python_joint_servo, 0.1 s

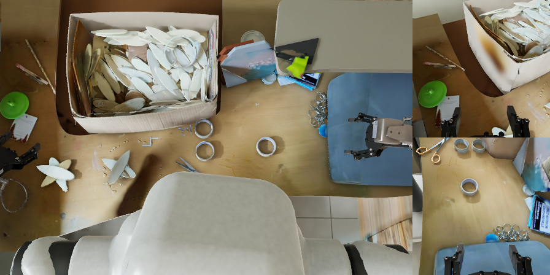R joints 52 106 -80 -108 36 -19 52, 286 -343 139, 22 62 -75, 98 -12 18, 69. L joints 57 23 -58 -119 -26 21 -56, 261 450 140, 77 -30 -57, -36 -93 -1, 70. Camera 52 6 1021, 25 0 -97, 1 -100 0
right.servo_j([0.900, 1.855, -1.395, -1.890, 0.626, -0.329, 0.903])
right.gripper.move(0.069)
left.servo_j([0.988, 0.409, -1.004, -2.077, -0.453, 0.365, -0.975])
left.gripper.move(0.070)

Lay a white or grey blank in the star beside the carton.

right.servo_j([0.897, 1.894, -1.415, -1.848, 0.665, -0.363, 0.902])
right.gripper.move(0.070)
